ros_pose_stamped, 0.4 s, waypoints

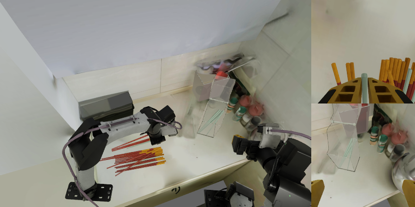R 175 -325 280, 84 0 -54, -1 -100 -1, 94. L 249 18 61, 10 -13 -99, -95 -32 -6, 5. Camera -98 12 875, 56 3 -83, 6 -100 0
right_pose: {position: {x: 0.1755, y: -0.3249, z: 0.2798}, orientation: {x: -0.878, y: 0.005, z: -0.479, w: 0.003}}
right_gripper: {position: 0.0940}
left_pose: {position: {x: 0.2495, y: 0.0181, z: 0.0614}, orientation: {x: 0.809, y: -0.582, z: 0.080, w: 0.021}}
left_gripper: {position: 0.0055}

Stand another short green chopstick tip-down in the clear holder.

right_pose: {position: {x: 0.1754, y: -0.3247, z: 0.2797}, orientation: {x: -0.878, y: 0.006, z: -0.479, w: 0.003}}
left_pose: {position: {x: 0.2863, y: -0.0848, z: 0.2053}, orientation: {x: 0.805, y: -0.490, z: 0.302, w: 0.140}}
left_gripper: {position: 0.0000}
